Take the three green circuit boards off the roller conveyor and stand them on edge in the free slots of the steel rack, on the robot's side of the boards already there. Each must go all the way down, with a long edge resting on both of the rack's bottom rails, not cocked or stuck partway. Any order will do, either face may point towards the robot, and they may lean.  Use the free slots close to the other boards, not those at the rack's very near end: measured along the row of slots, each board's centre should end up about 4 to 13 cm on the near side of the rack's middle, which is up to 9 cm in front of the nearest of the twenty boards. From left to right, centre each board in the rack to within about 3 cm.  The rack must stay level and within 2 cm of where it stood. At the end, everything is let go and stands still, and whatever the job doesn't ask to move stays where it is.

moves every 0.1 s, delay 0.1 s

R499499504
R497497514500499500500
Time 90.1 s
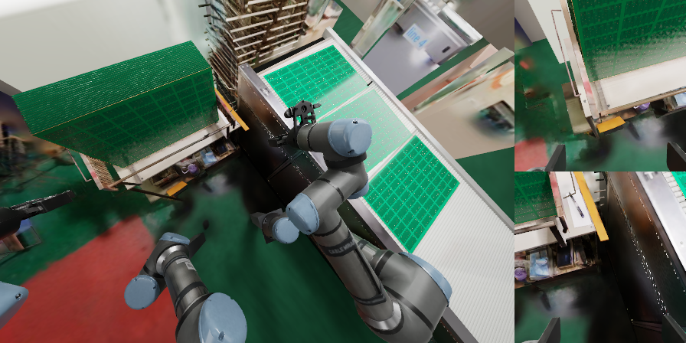C573 R543629319483588544594500535088 L375628258484588545594500534088

R494494530499497499500
R491492552499495499500
R492493575499493499500
R496498598499491499500
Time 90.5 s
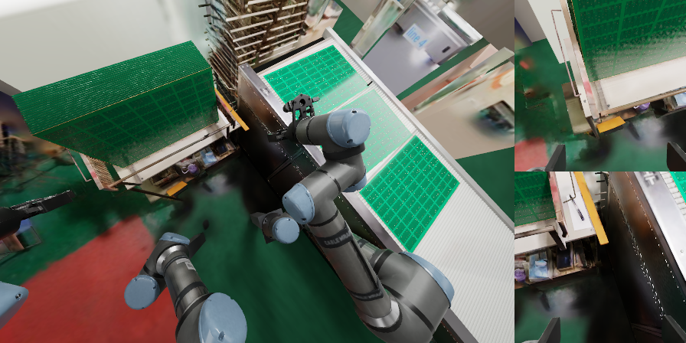C573 R542628327483589542593500538088 L375628258484588545594500534088

R505506619500489499500
R518516636500488499500
R519516610501491500500
R532526616502491500500
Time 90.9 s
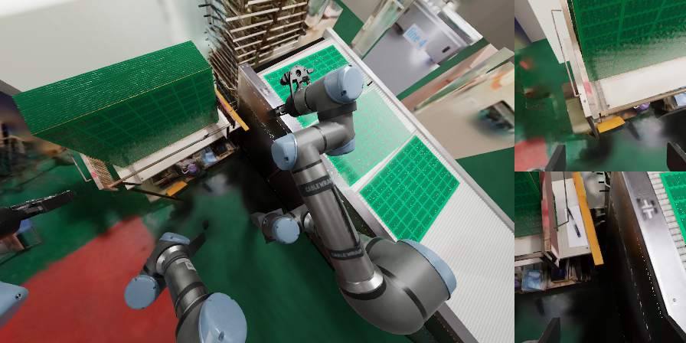C573 R543629355480589540589499546088 L375628258484588545594500534088

R545536619503491500500
R539531594502493500500
R551540599503492500500
R560546596504492501500
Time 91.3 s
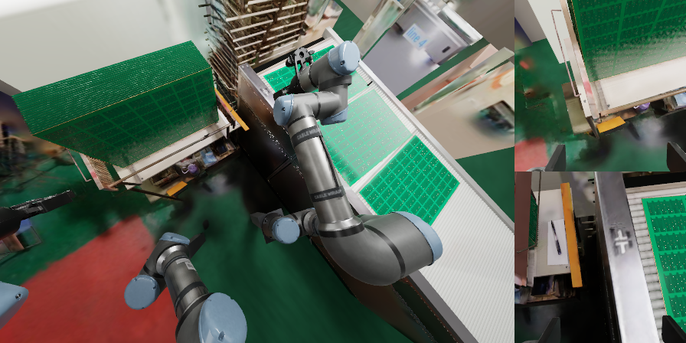C573 R552637380477589540586498552088 L375628258484588545594500534088

R567551593504492501500
R566550583504493501500
R555542563504495500500
R538529541503497500500
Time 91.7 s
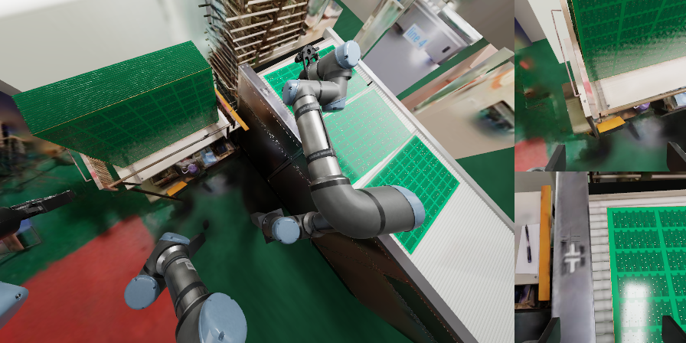C573 R567648401474587541582497557088 L375628258484588545594500534088

R523517524
R512509513
R506504507
R503502503
